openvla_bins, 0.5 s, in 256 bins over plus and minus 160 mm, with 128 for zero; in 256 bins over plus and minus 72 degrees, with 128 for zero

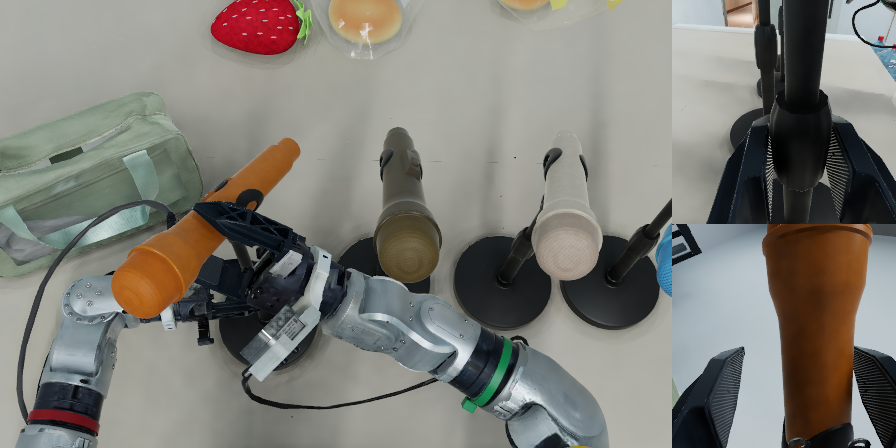R -115 8 639, -86 -38 -34, 51 -53 -67, 61. L -66 60 816, 99 -9 13, 13 90 -42, 24. Camera 903, 0 -38 -92

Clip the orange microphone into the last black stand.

171 153 149 128 128 128 188 128 125 126 129 126 124 0
